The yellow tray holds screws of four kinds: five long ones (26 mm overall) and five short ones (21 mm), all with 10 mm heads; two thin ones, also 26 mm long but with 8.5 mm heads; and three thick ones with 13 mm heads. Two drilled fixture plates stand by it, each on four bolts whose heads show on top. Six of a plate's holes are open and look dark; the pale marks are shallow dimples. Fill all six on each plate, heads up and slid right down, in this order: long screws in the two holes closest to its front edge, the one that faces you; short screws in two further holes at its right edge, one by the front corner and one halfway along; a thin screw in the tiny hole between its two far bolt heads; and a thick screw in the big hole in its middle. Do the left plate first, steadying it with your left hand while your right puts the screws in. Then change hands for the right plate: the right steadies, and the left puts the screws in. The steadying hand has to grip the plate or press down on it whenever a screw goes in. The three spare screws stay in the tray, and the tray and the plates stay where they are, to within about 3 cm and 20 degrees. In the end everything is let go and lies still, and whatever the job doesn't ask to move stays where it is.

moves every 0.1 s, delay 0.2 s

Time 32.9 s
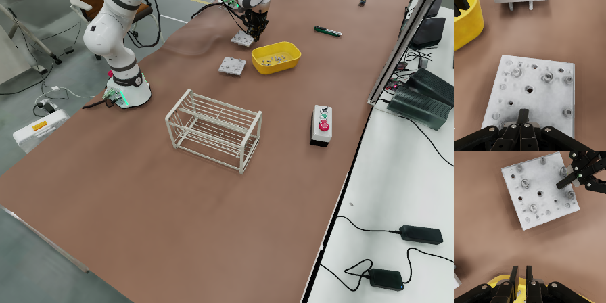C554 R539695566508599509571488569014e450579493 L526708607480585451407500537000e521554687

R539515461474495480500
R535516465476496483500
R527519474484497488500
R519518482491498493500
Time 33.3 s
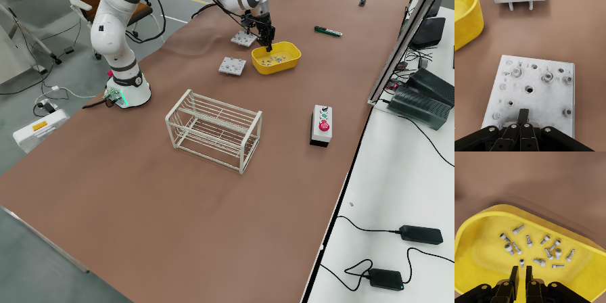C554 R555701549537589473563498578014e449580504 L526708607480585451407500537000e521554687

R509512491497499497500
R504507497
R500502502
hold
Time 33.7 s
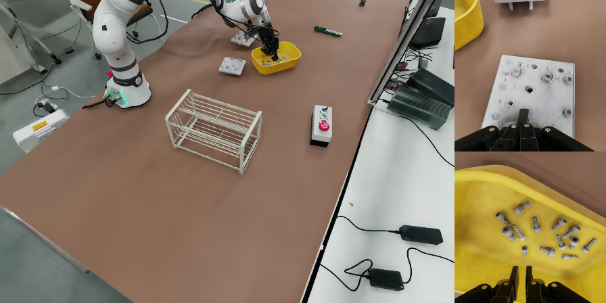C554 R560706544543584466562500579014e452585508 L526708607480585451407500537000e521554687

hold
hold
hold
hold
